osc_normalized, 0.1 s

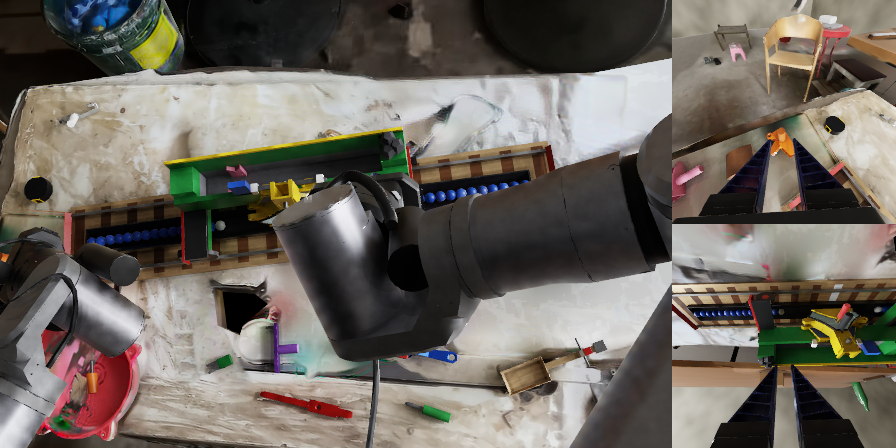R 386 -110 156, 50 5 -86, -12 99 -1, 21. L 314 407 61, 31 80 -51, 93 -36 1, 34. Camera 142 -205 855, 26 17 -95, 3 -99 -17

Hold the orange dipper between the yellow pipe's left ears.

[0.000, 0.000, 0.000, 0.000, 0.000, 0.000, 0.60, 0.006, 0.020, -0.027, -0.011, -0.004, 0.006, 0.35]
